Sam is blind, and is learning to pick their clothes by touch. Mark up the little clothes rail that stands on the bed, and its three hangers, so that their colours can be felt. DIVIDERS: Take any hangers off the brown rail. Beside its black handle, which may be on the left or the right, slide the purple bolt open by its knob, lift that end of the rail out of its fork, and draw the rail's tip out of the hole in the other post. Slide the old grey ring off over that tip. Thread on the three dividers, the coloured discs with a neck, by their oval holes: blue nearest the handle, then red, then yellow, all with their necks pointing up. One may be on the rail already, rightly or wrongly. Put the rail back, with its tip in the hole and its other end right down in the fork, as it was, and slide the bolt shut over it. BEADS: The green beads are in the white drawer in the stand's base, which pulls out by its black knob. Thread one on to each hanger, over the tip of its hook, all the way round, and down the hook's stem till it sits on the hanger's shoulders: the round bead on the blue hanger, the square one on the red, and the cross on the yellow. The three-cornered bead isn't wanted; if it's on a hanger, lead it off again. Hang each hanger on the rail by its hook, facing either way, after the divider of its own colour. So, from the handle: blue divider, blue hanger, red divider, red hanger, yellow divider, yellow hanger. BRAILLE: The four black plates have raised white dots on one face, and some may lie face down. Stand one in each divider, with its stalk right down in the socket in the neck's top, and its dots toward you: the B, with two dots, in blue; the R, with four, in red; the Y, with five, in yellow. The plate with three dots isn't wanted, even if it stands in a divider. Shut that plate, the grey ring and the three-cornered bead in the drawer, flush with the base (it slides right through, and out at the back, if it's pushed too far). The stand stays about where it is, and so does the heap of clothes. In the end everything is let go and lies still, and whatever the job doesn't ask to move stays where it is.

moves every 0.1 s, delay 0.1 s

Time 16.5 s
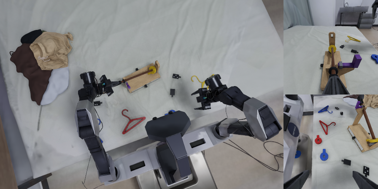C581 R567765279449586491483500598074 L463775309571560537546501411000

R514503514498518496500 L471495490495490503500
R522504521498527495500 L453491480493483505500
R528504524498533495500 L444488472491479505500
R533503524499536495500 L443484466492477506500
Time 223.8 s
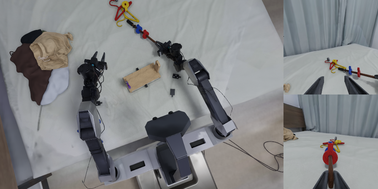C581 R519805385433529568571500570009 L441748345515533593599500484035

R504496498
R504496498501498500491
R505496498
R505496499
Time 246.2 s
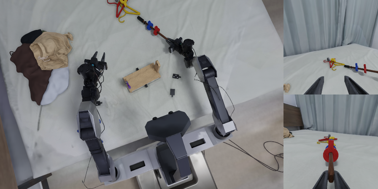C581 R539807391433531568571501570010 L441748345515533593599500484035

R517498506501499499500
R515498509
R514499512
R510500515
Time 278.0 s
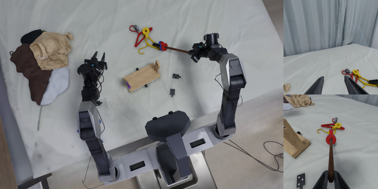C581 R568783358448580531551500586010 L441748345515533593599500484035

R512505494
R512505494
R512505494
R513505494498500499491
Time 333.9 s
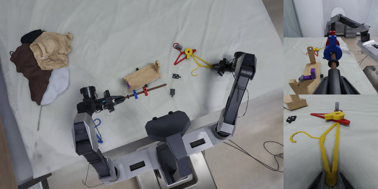C581 R618824347440575527543501590019 L471762284584546527531499405020

R511499499
R509499500
R506499501
R505499502
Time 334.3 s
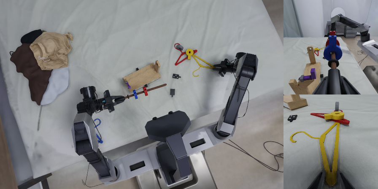C581 R620824346440575528543501590019 L471762284584546527531499405020

R504499503
R504499503
R503499503
R503499503
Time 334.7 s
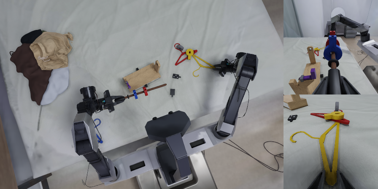C581 R621824346440575527543501590019 L471762284584546527531499405020

R503499502
R503499502
R502499501
hold
hold
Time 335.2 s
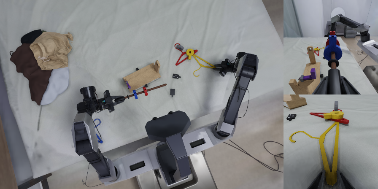C581 R622824347441576528543501590019 L471762284584546527531499405020

hold
R499500501501499500517
R500500501501500500517
R499499500500500500510
hold
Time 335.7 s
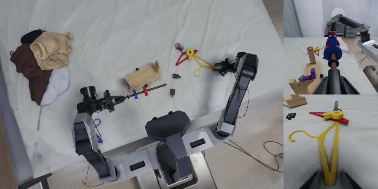C581 R622824347442576528543499590034 L471762284584546527531499405020

hold
hold
R504492498
R509485496
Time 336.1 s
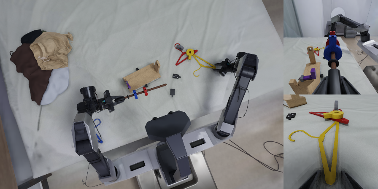C581 R622824346441576528543500590035 L471762284584546527531499405020

R506477499502495495532
R500471503503489490532
R485480509506480482519
R473492514508474476500
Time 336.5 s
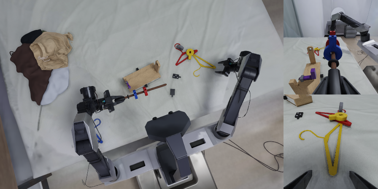C581 R624818345447582523533495594065 L471762284584546527531499405020

R463499514508471476500
R462501512507470477500
R463500513508470477500
R463498515509470477500
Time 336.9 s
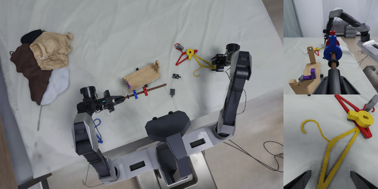C581 R614818349473595515489481598066 L471762284584546527531499405020

R460494517511471477500
R459492517511472477500
R455488517512472477500
R453485517512472477500
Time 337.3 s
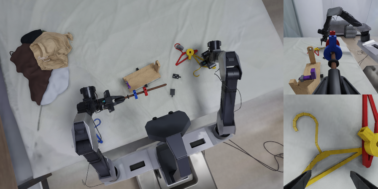C581 R601817356501597524445481581066 L471762284584546527531499405020

R448481515513473476500
R445478513514474476500
R448485511513479481500
R456493509511484484500
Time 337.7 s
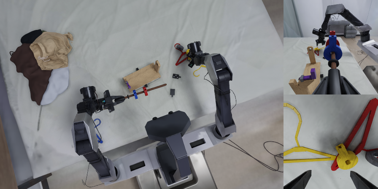C581 R584810363523586545416494554066 L471762284584546527531499405020

R477502506505491492500
R492509503500497499500
R501506503
R501502502
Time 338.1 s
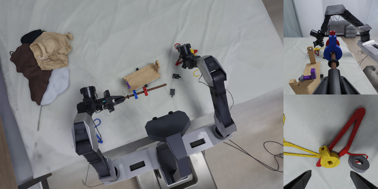C581 R576810365526581553410500544066 L471762284584546527531499405020

hold
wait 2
R502506505498500497500
R504512509495500494500
R508522512494500494500
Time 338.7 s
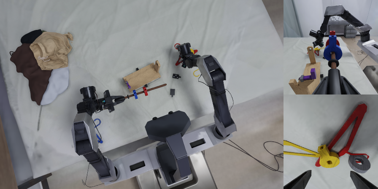C581 R576810366528581552410502544066 L471762284584546527531499405020

R509529513495500496500
R510527511497501498500
R508523508
R506515505
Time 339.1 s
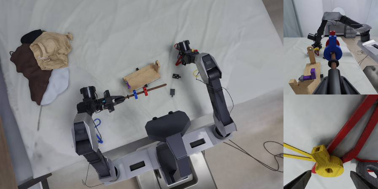C581 R579819372531582549410508544066 L471762284584546527531499405020

R504510503
R502505501500500499460
R501502501500500500460
R500501500500500500460
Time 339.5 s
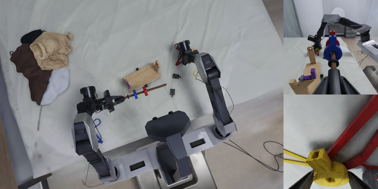C581 R580822373532582548411509544052 L471762284584546527531499405020

R501500500500500500460
R501500500500500500460
R501500500500500500460
hold
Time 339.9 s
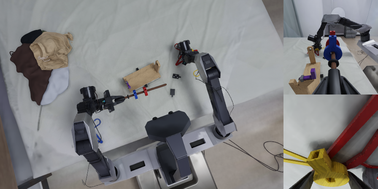C581 R580822373532582548411509544052 L471762284584546527531499405020

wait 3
R500493500
R500487499
R492474492496501506490
R483462487493502513490
R473462472488506522490
R466467460483509529490
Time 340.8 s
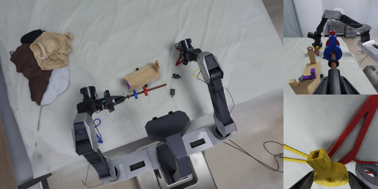C581 R577815367522590538411502546052 L471762284584546527531499405020

R465470450479511529490
R466470446477513527490
R467466446476514524490
R468464447475515523490
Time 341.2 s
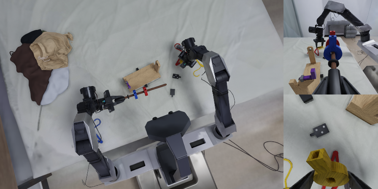C581 R563804347485599507425484564052 L471762284584546527531499405020

R470460449474516521490
R472458450473516519490
R473454452472515517490
R474451454471515516490
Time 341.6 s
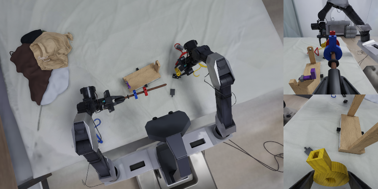C581 R550788327454586477448494585052 L471762284584546527531499405020

R475448457470515514490
R476446458469515513490
R477455467475511510490
R479465474481507507490
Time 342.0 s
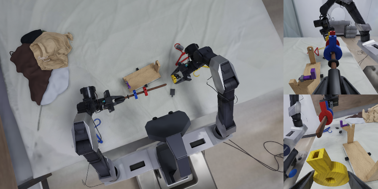C581 R540769311431560459467525591052 L471762284584546527531499405020

R487481485490503504490
R496493493
R499498498
R499499498
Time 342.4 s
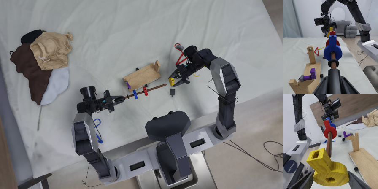C581 R536762306427551455469535589052 L471762284584546527531499405020

R499499498
R499498498
R499498498
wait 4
R498500499
R496500497
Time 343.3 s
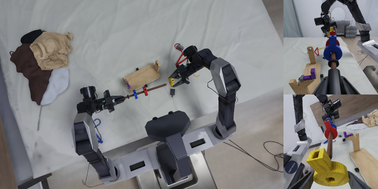C581 R536762305427550455469535588052 L471762284584546527531499405020

R495500496
R494499496
R494499497
R494500497501500501490
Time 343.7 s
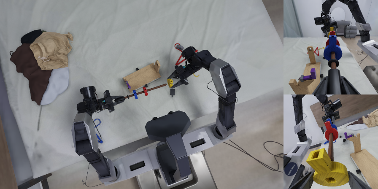C581 R534761304426550454469536588052 L471762284584546527531499405020

R494501497
R495500497
R494500497
R493500498
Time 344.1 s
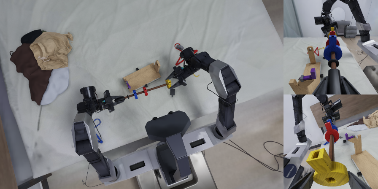C581 R531761303426549455469535588052 L471762284584546527531499405020

R493500498
R493500498
R493501497
R494501497
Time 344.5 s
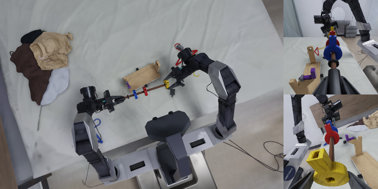C581 R529761302426549455469535589052 L471763284584547527531499405020

R494501498
R494501498
R496502499
R499502499
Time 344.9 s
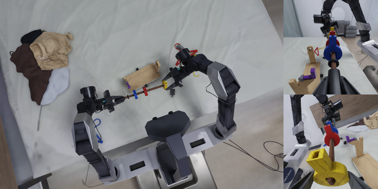C581 R526761301426549455469535589052 L471762283584547527531499405020

hold
hold
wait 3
R494501498
R487501496
